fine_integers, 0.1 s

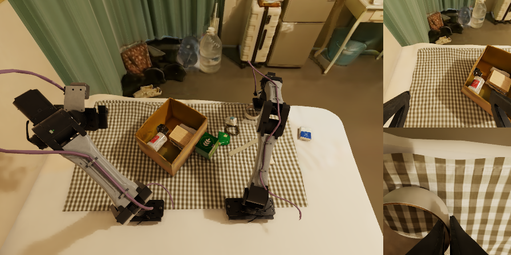R 504 -370 36, 9 -3 -100, -1 -100 3, 5. L 208 319 441, 81 3 -59, 0 -100 -6, 90. Camera -195 -4 935, 56 1 -83, -1 -100 -2
50386,-37004,3610,31108,-114,1382,483,20751,31866,44072,-27505,491,-14033,8960

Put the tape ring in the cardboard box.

50363,-36947,7733,30879,-111,2261,126,20730,31847,44075,-27500,512,-14036,8960
